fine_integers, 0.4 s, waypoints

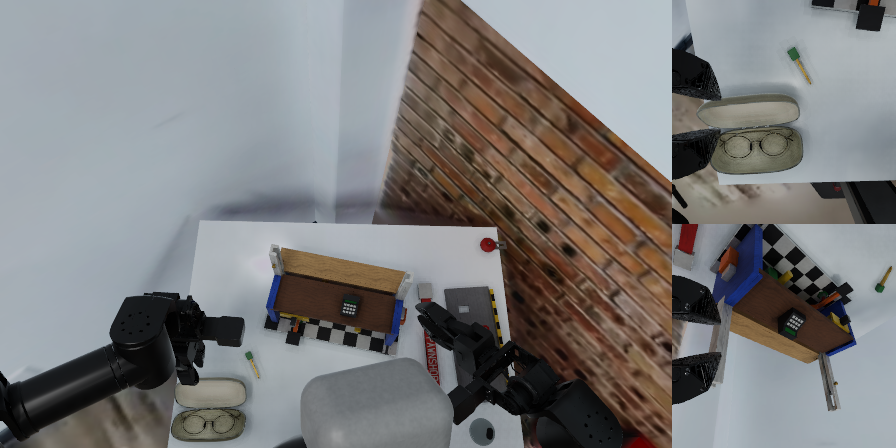R 326 -140 261, 61 57 -55, 49 27 83, 27. L 220 323 149, -29 -4 -96, -96 7 28, 28. Camera 75 47 1248, 41 -1 -91, 1 -100 2
32631,-14026,26063,11590,22347,12806,2732,21982,32262,14884,19795,-21095,-2493,2768

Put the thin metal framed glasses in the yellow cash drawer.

34580,-29929,24809,14323,23778,8697,2714,17822,31336,10395,19640,-18707,-5284,2766
